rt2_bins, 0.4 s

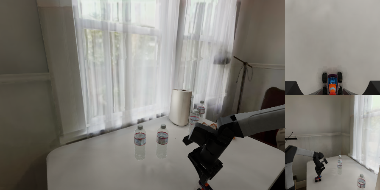R 272 154 73, 32 -2 -95, -4 -100 1, 42. Camera 65 620 551, 79 -55 -28, -57 -82 1

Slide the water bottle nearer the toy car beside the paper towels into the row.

0 134 120 171 126 123 127 111
